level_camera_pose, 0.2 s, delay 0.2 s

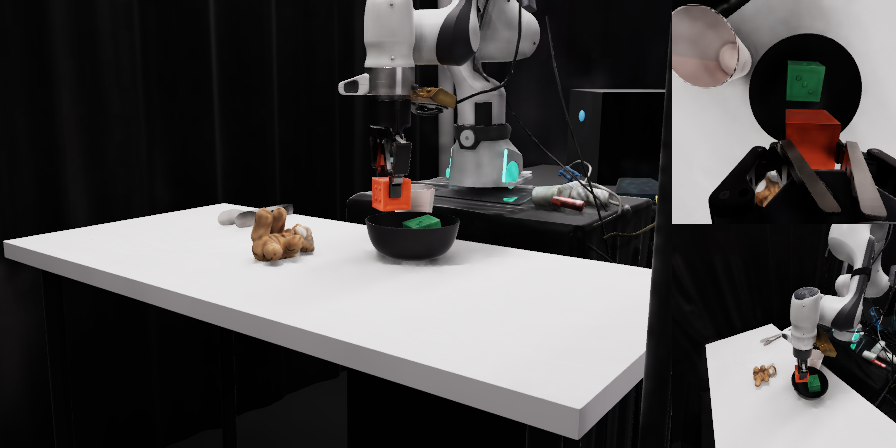R 95 200 1336, 0 100 0, 30 0 -95, 48. Camera 325, 0 19 98, 100 1 0
R524550584500600500530500405048

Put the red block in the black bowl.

R523558583500600500529500404009
